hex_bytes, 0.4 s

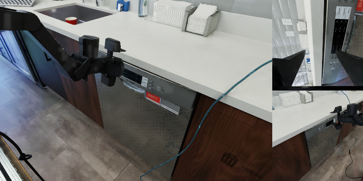R -58 347 630, 60 28 75, -18 96 -21, 86. Camera 332, 1 63 78, 100 -1 0

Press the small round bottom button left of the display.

72A93687B7F48037F7000
